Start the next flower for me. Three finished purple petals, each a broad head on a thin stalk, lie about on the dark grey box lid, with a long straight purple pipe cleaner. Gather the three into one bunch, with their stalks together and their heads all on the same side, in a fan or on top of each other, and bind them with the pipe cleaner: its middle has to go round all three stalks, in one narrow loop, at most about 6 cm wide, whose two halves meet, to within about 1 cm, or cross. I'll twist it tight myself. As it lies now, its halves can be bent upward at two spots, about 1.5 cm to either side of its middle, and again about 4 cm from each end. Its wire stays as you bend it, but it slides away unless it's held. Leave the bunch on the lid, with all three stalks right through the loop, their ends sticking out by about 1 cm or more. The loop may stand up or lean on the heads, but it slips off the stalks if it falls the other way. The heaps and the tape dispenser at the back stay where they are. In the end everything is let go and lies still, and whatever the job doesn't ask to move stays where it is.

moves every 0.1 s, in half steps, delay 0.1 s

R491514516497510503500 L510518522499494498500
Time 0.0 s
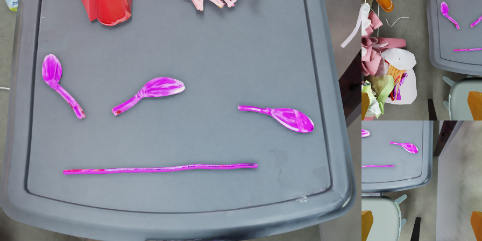C567 R572602281499588548600499504094 L434601282498587548600502501094

R483530530493518508500 L520536544495490496500
R477542543490526512500 L526552560493484496500
R485534535493526510500 L518542545493484496500
R485532535495530511495 L516542543493480496493
R485532537495532509495 L519540549497480497493
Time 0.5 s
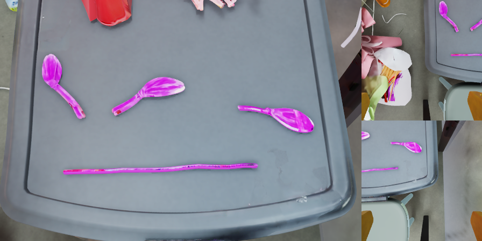C567 R568608287498590544600505494092 L438609291498589545600499506091

R479540544493534510500 L526550560495478494500
R486534533493528508500 L518544543493482496500
R488532532493530508493 L518544543495480496491
R485532535495532509493 L521544550497478497491
R480538544495536511500 L526554558495478496500
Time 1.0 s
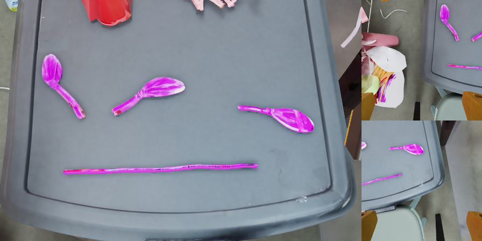C567 R564615293499592539597510478083 L442618301496591542599497516079

R486532533496530507500 L518546543493480496500
R486532531494530507493 L518542545495480496491
R485532535496532507493 L520540552499478498491
R481538542495536509500 L527546564499476498500
R486526533496530505500 L520530552501480498500
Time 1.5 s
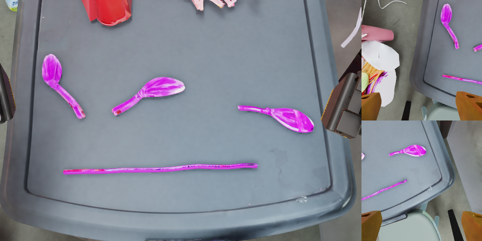C567 R560624300500595532591513461077 L447632310494594533596497527071

R486522533498530506493 L519524556502478499491
R486520540501532504493 L521522563505476497491
R484522547500536506500 L526534573505474497495
R487512542501528504500 L519528554502480499500
R487510542503530503493 L520530552502478499489
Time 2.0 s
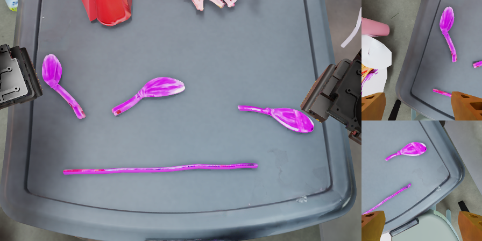C567 R556632304502597524583512445070 L451643318492596527592497539062

R484510545505532504493 L521530561504474499489
R481516549503536505500 L526542568502472499495
R485512542503528503500 L521534554502476499500
R488512540503530503493 L519536549502474499491
R487512544505532504493 L519536554502472501491
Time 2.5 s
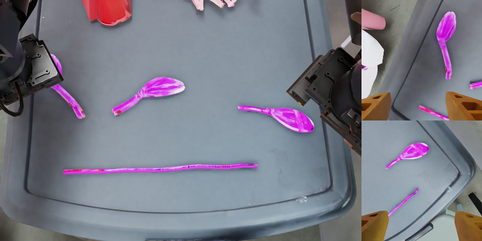C567 R554638308503598520572512432060 L454653327489597523586497552047

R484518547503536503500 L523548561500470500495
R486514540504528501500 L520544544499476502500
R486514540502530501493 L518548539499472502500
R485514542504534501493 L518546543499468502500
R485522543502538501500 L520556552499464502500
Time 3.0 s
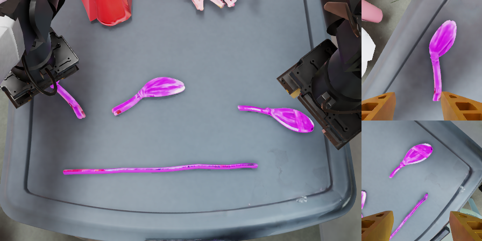C567 R551643314504599517559511420050 L457663335486598517576500565042

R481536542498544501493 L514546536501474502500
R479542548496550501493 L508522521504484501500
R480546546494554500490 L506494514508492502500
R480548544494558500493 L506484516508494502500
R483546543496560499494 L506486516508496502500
